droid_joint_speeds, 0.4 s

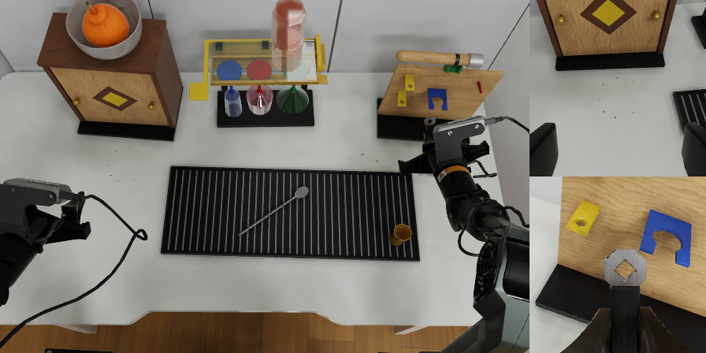R joints -15 104 -43 -25 -31 -3, 453 -375 135, 87 0 -49, 14 -96 25, 14. L joints 12 49 -29 -35 25 43, 275 303 258, 81 -11 -57, -14 -99 -1, 69. Camera -2 -38 1001, 39 0 -92, 0 -100 0

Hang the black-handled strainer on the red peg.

[-0.31, 0.39, -0.26, -0.01, -0.57, 0.37, 1.00, 0.00, 0.00, 0.00, 0.00, 0.00, 0.00, 0.30]
